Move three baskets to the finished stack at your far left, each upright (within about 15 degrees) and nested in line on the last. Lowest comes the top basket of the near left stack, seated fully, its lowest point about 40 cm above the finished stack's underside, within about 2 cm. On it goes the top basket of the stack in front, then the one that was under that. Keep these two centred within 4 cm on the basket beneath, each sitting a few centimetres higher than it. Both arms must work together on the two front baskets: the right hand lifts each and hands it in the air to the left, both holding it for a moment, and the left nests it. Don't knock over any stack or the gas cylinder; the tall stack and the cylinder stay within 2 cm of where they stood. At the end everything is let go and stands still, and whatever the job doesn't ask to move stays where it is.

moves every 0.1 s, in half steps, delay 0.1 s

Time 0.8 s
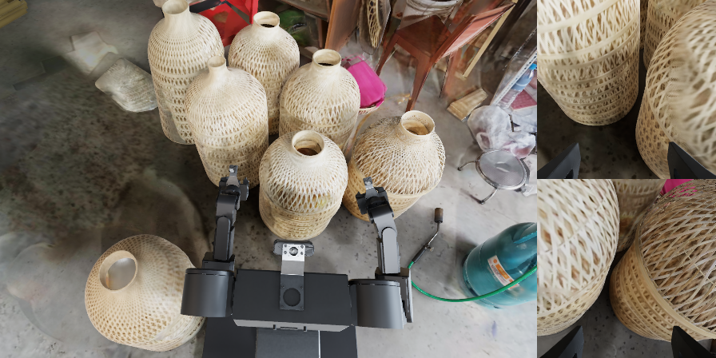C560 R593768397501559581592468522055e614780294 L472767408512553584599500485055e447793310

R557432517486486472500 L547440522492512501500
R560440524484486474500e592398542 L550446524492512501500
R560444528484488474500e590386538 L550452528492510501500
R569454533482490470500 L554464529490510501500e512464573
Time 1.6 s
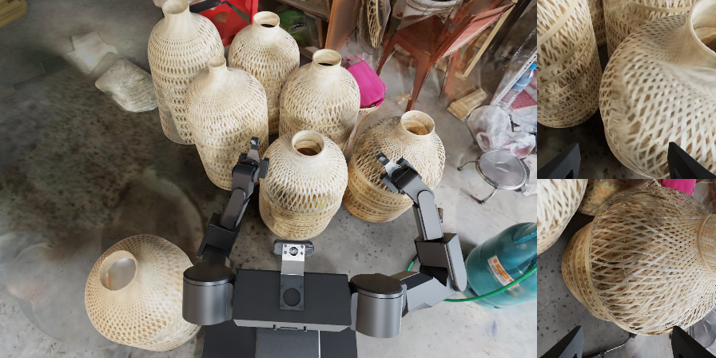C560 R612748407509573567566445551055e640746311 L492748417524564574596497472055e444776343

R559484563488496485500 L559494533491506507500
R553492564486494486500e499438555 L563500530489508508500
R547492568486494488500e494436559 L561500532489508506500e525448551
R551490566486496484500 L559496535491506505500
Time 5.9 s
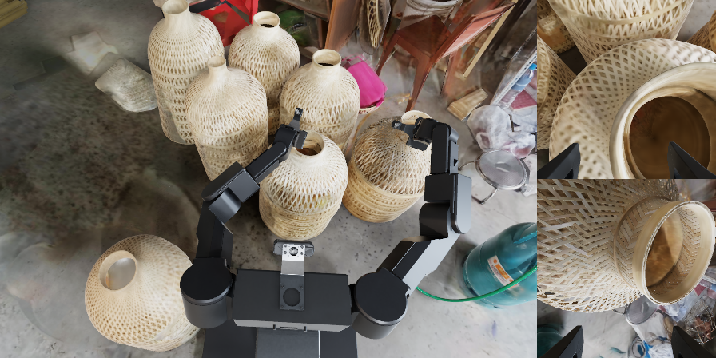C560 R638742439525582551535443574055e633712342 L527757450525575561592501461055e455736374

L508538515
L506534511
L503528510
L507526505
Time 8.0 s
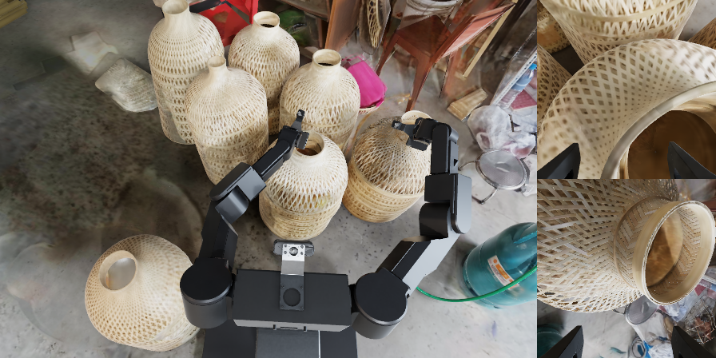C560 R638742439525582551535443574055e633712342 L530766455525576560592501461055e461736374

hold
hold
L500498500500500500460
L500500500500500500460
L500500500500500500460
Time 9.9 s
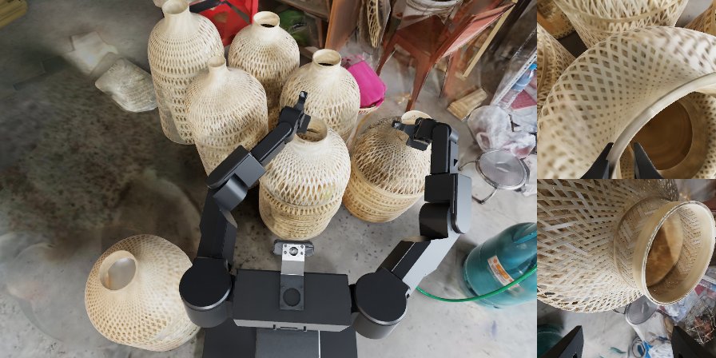C560 R638742439525582551535443574055e633712342 L527739451520584551592501462012e460720378

L447370481508500499490e440422502
L440380474510498499490e431420497
L425390466513498504490
L423404456510498503490
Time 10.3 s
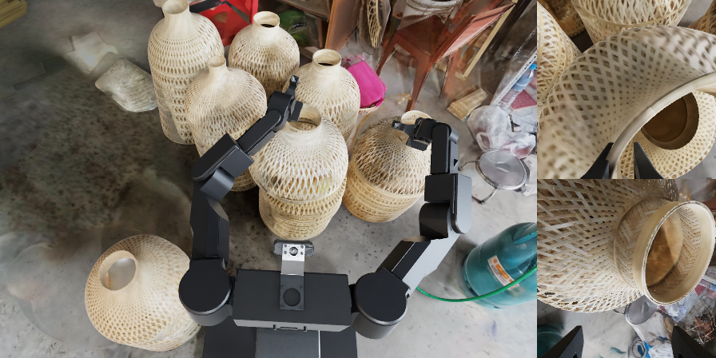C560 R638742439525582551535443574055e633712342 L517719446520583551593500463012e450707378

L431428455506498501490
L434436462511498505490
L441442464511500505490
L440458460506500503490e429446467
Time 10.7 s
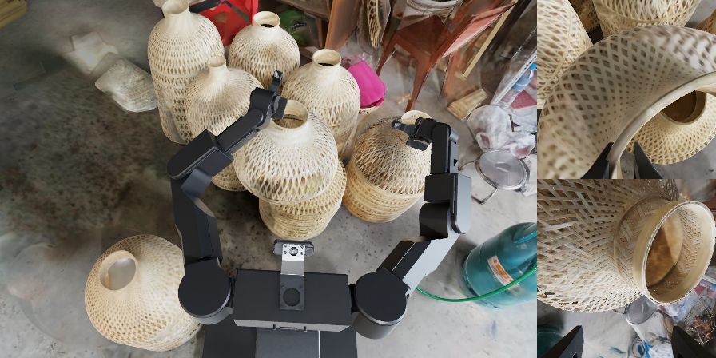C560 R638742439525582551535443574055e633712342 L504708438520583552594499466012e435698374

L434464458506496503490e429450463
L430466459509494505490
L434474458506496503490
L438480456506498503490
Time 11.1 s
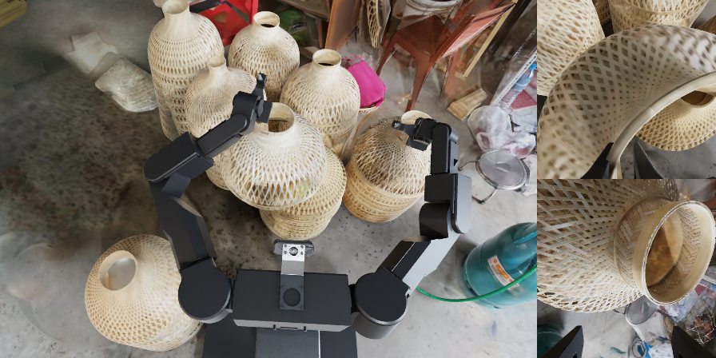C560 R638742439525582551535443574055e633712342 L492705430517583553595500469012e422691368

L434480456506496503490
L431480455506496501490e433466448
L433480454506496501490e436466444
L429478455507496505490
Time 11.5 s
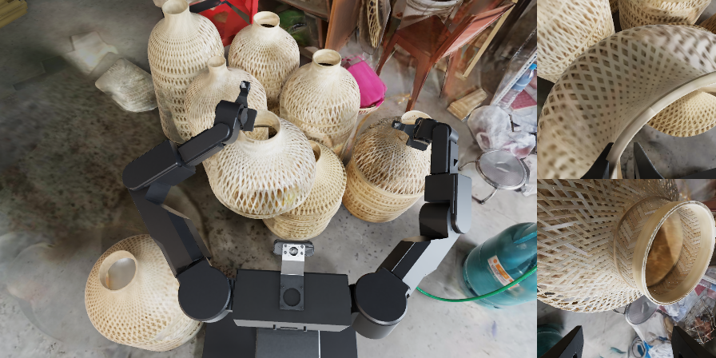C560 R638742439525582551535443574055e633712342 L480705422516583553596499472012e410689360

L434482458506496503490
L436486456504496501490
L435484454506494501490e445476435
L433480454506494499490e444470429
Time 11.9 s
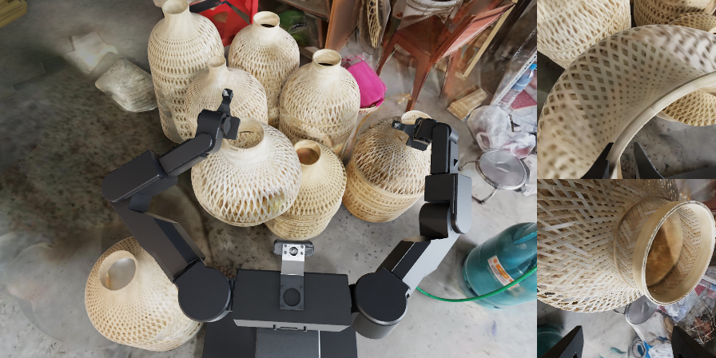C560 R638742439525582551535443574055e633712342 L467705414514583554597500475012e400687350

L429478455506494503490
L432486457506494501490
L436490456504496501490
L435486454504496501490e455486421
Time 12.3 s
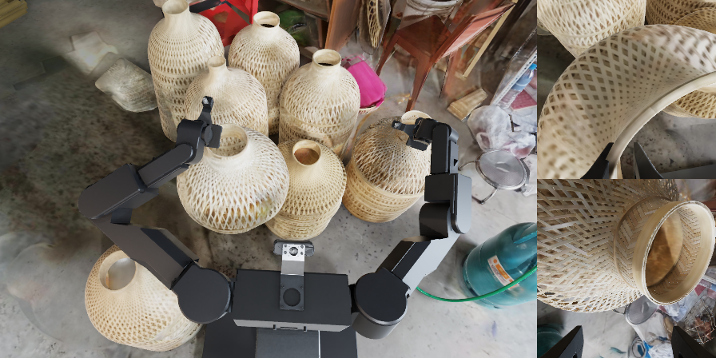C560 R638742439525582551535443574055e633712342 L454704406511583555598501480012e390685338

L434482456506494501490e459482417
L430480457506494503490
L432490459504494501490
L434494456502494500490
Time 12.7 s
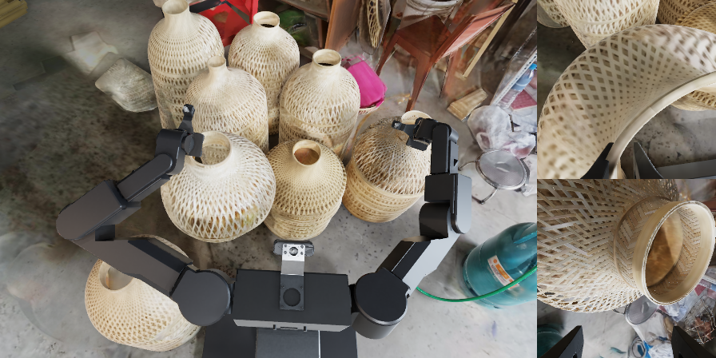C560 R638742439525582551535443574055e633712342 L442703398509583556598501483012e382685323

L434486456506494499490e469506415
L434484456506494499490e472508413
L430484457506494501490
L432494459502494502490
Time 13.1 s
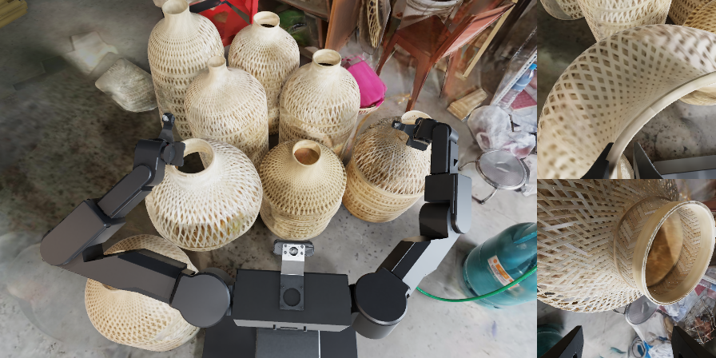C560 R638742439525582551535443574055e633712342 L429703390507582557599501485012e377688309

L432494457502494500490
L432488459506494499490
L430488459506492499490
L432486459506492497490
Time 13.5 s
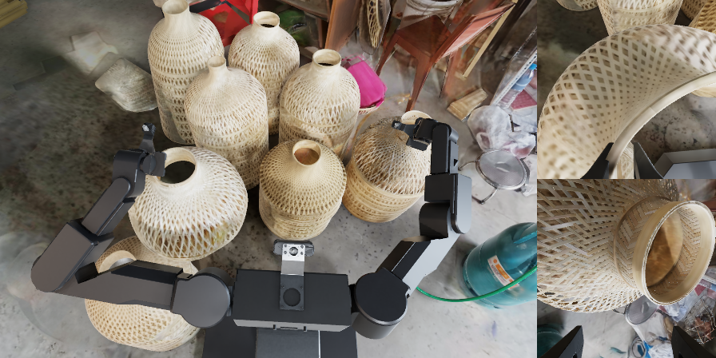C560 R638742439525582551535443574055e633712342 L417704382505583556599502488012e374693295

L430484461506492497490
L424484462506492497490
L424486462506492497490
L424490460503490496490
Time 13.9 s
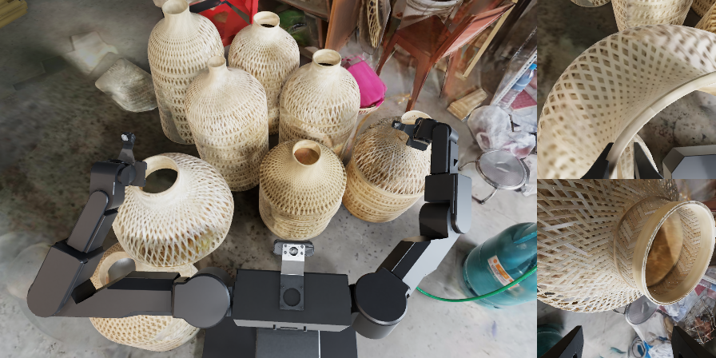C560 R638742439525582551535443574055e633712342 L405702374504582558599503489012e373699283

L424500460500490498490
L424494460502490498490
L424492458502490498490
L422498458502490498490
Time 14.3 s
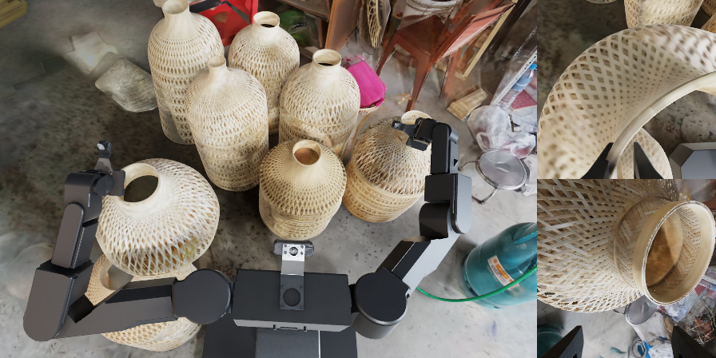C560 R638742439525582551535443574055e633712342 L393702366502582558600503492012e374701271

L423496456502488498490
L425494453504488497490e520484435
L432496446502490498490e525476430
L429504437498488498490
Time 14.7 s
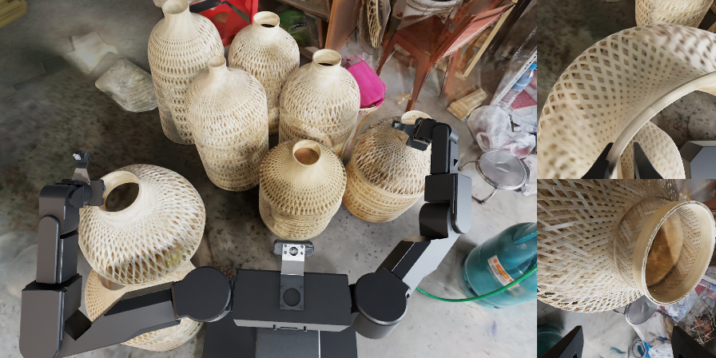C560 R638742439525582551535443574055e633712342 L381703358501581558600503495012e377700260

L441498435502490498490
L449498432504490499490e537476427
L456504429504490497490e544466420
L453514420496488501490
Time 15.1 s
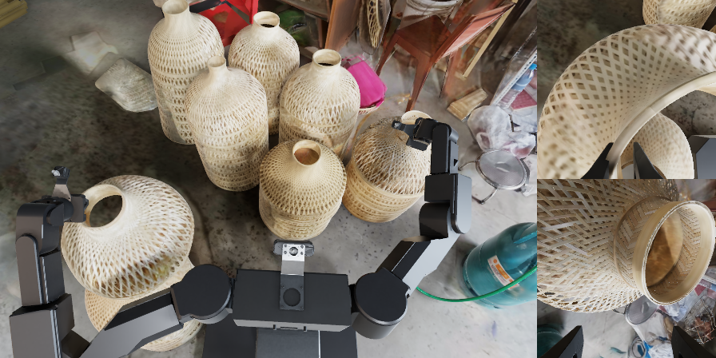C560 R638742439525582551535443574055e633712342 L372704347500581559600502498011e382697247

L462516426500492500490
L465522432504492499490e548474437
L467536436504492497490e550464439
L464554430494490499490
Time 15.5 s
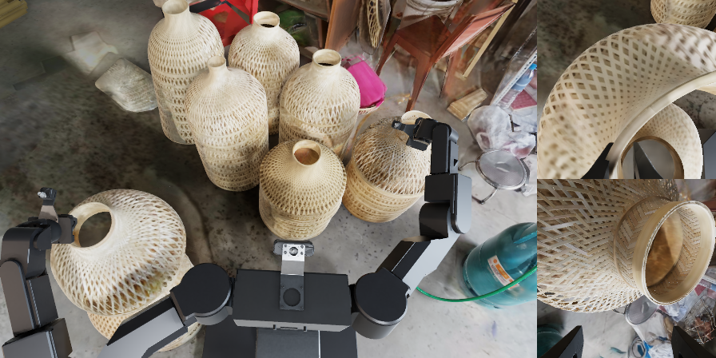C560 R638742439525582551535443574055e633712342 L366707334498580560600502500011e390693235

L473564447498494498490
L476562459e524506471
L481564462e523508473
L479572460496492499490
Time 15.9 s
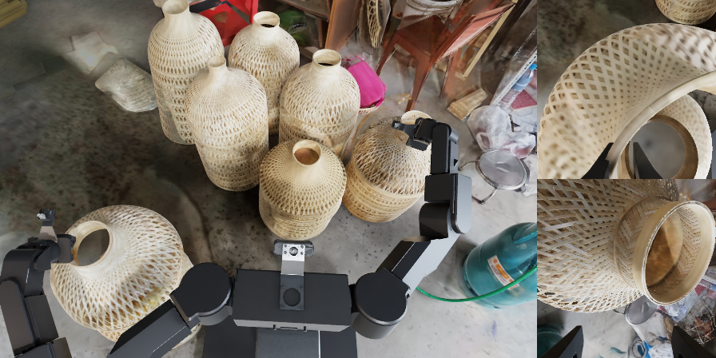C560 R638742439525582551535443574055e633712342 L363719326498581559600502501011e396691228

L487570476
L494558489
L497546490
L499538490
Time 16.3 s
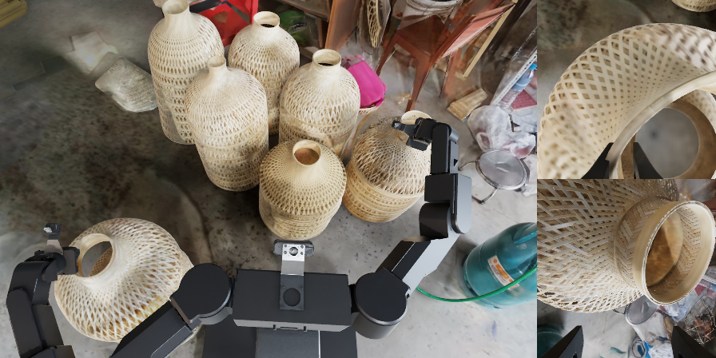C560 R638742439525582551535443574055e633712342 L360732322497582557600501504011e397694227

L499532492
L501526494
L501522496
L501518496
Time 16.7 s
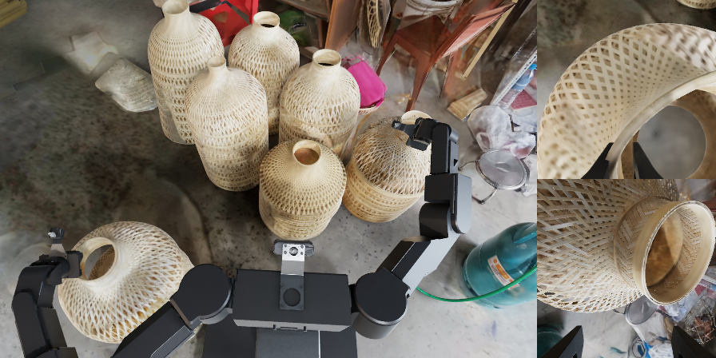C560 R638742439525582551535443574055e633712342 L360738322496582557600501505011e397696226

L501516496
L501516496
L501512496
L501510496
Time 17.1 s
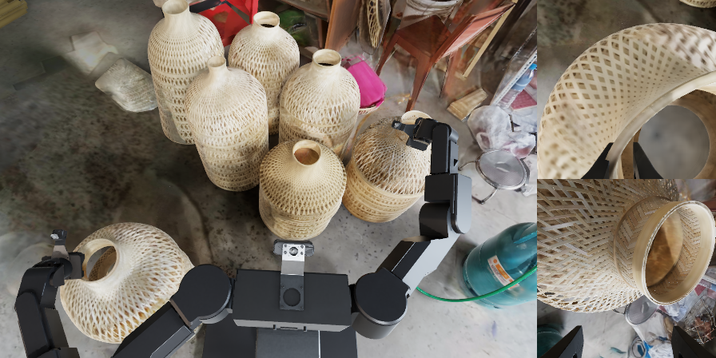C560 R638742439525582551535443574055e633712342 L360741322497582557600501505011e397697226

L501510496
L501508496
L501504496
hold
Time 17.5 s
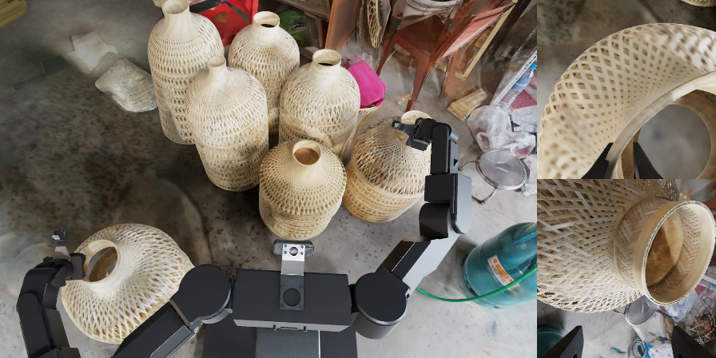C560 R638742439525582551535443574055e633712342 L360742322497582557600501505011e397698226

hold
hold
hold
hold
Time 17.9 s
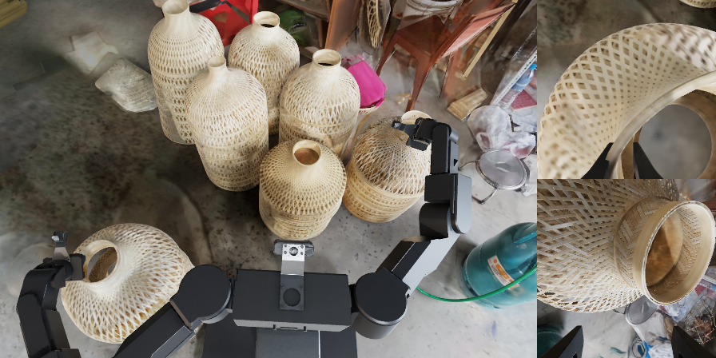C560 R638742439525582551535443574055e633712342 L360742321496582557600501505011e397699226

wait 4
R506522517502500498500 L508524499502502502490
R513546537504498497500 L516550500
R515564540502500498500 L522560497
R517564536 L518552500
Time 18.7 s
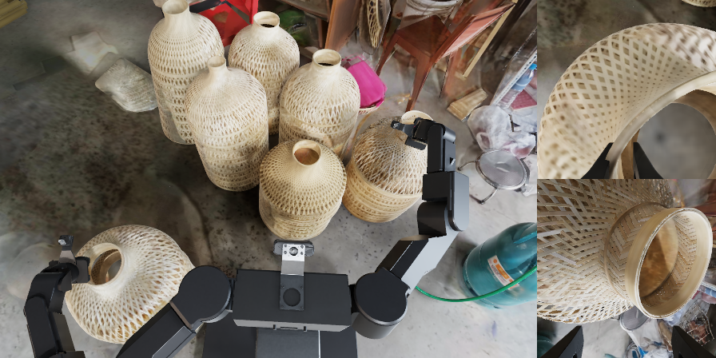C560 R640747444525580555534440572055e631712344 L362749321496581558600503504011e398702225

R515540518 L510528501
R516532516498504498500 L506520499
R519530522 L500518502
R517538518 L500522500
